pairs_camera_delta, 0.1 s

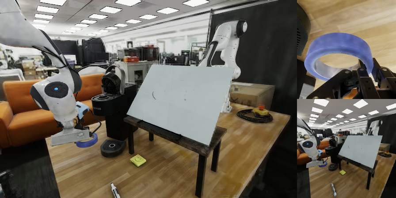R -354 204 723, -14 70 70, -95 11 -31, 17. Camera 481, -2 -96 -29

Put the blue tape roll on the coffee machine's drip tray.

position x=+41 y=-3 z=-7 rotation rx=+0.2 ry=+8.0 rz=+2.9 grip=-16
